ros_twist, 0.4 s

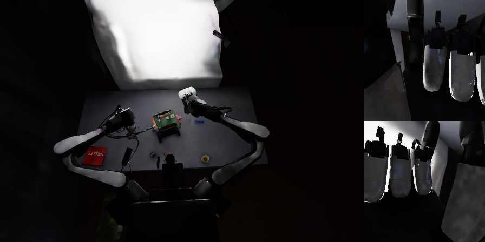R 459 -92 208, -10 43 -90, -99 -16 4, 32, tips 39 103 71, 42 45 77, 24 76 9, 40 74 -4, 55 72 -17. L 357 236 147, 12 -52 -85, 56 74 -37, 29, tips 32 -98 73, 32 -43 75, 19 -71 12, 33 -72 -1, 47 -71 -13. Camera -169 -33 1194, 48 -3 -88, -4 -100 1

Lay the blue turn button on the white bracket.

right_twist: {linear: {x: 0.010, y: -0.081, z: -0.067}, angular: {x: -0.33, y: -0.03, z: -0.14}}
right_gripper: {position: 0.039}
right_thumb: {thumb_x: 0.000, thumb_y: 0.000, thumb_z: 0.000}
right_index: {index_x: 0.000, index_y: 0.000, index_z: 0.000}
right_middle: {middle_x: 0.000, middle_y: 0.000, middle_z: 0.000}
right_ring: {ring_x: 0.000, ring_y: 0.000, ring_z: 0.000}
right_little: {little_x: 0.000, little_y: 0.000, little_z: 0.000}
left_twist: {linear: {x: -0.052, y: 0.098, z: -0.030}, angular: {x: 0.18, y: 0.04, z: 0.21}}
left_gripper: {position: 0.035}
left_thumb: {thumb_x: 0.000, thumb_y: 0.000, thumb_z: 0.000}
left_index: {index_x: 0.000, index_y: 0.000, index_z: 0.000}
left_middle: {middle_x: 0.000, middle_y: 0.000, middle_z: 0.000}
left_ring: {ring_x: 0.000, ring_y: 0.000, ring_z: 0.000}
left_little: {little_x: 0.000, little_y: 0.000, little_z: 0.000}
